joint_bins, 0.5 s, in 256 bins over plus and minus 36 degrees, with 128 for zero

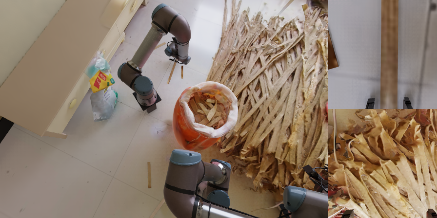R joints 45 -126 110 -95 -71 -42, 377 -457 727, 49 -2 -87, -1 100 -3, 87. L joints 107 -28 108 -169 -90 -21, 481 676 13, 0 0 -100, -63 78 0, 38. Camera -113 -28 1490, 14 22 -97, 85 -53 0

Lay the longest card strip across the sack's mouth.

128 128 128 128 128 128 254 128 128 128 128 128 128 65
